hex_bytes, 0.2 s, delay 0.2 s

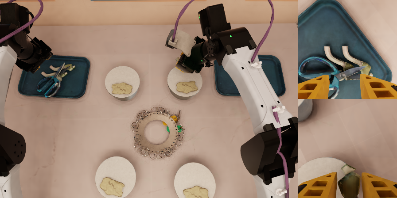R 97 655 398, -44 84 31, 43 -11 90, 25. L -361 671 408, -10 94 32, 68 -17 72, 31. Camera 773, -1 93 37, 100 1 0

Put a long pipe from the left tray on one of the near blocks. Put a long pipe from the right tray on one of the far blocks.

7F87F980E7FF7FC80AE85800800800800800800A8E
